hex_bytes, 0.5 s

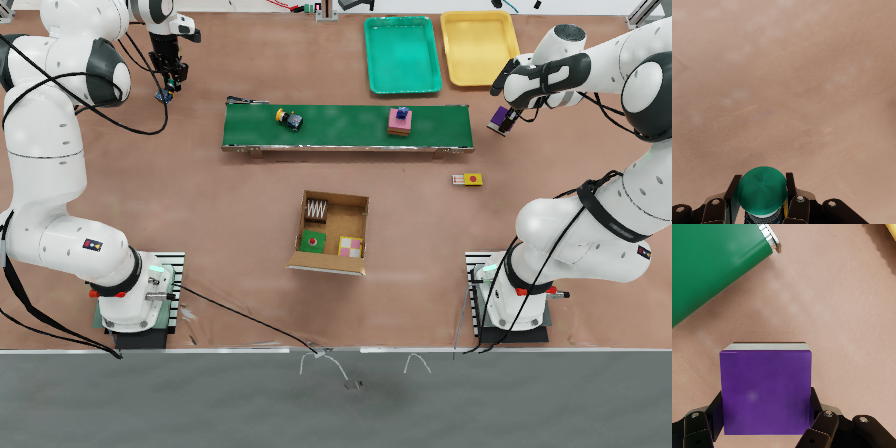R 547 1030 692, 1 100 -1, 58 0 82, 67. L -513 1043 830, -13 91 -38, 86 -9 -50, 40. Camera 1124, 1 95 33, 100 -1 0

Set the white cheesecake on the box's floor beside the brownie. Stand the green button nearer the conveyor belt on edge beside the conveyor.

9EC5D46A880880693B6A488D90A6F66EB8FBA0FB7C
